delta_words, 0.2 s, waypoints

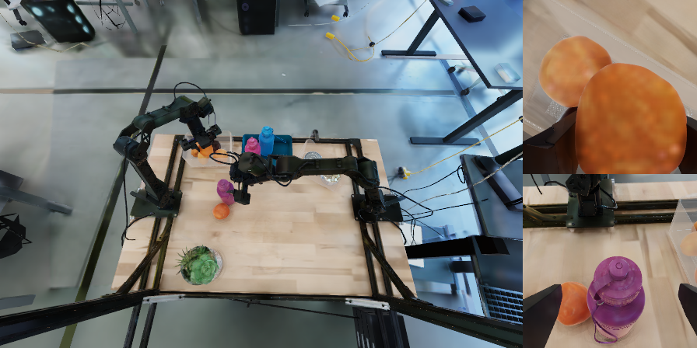R -113 717 295, -79 61 7, 8 -1 100, 79. L -256 817 505, 11 98 -19, -84 -1 -54, 50. Camera 933, 0 91 42, 100 0 0

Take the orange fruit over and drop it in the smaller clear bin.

R left 12 down 19 away 1 tipaway 0 close 6 L down 18 near 1 cw 1 close 41
